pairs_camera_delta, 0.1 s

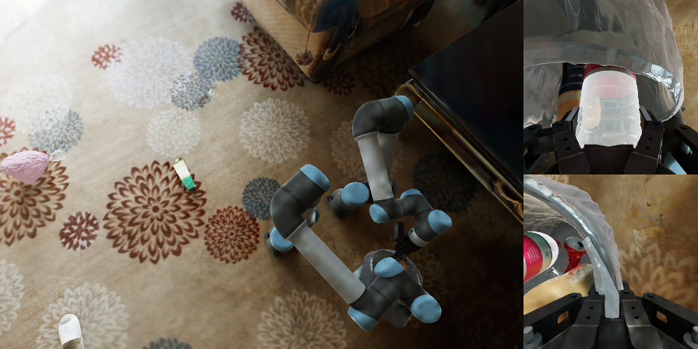R 584 360 1129, -23 67 70, 41 -59 70, 6. L 519 399 1025, 14 2 99, -89 -44 14, 57. Camera 1455, 0 -30 -96

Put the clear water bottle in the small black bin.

R: position x=+0 y=+0 z=+0 grip=-6 | L: position x=-5 y=+8 z=+11 rotation rx=-0.1 ry=+0.0 rz=+0.2 grip=-34
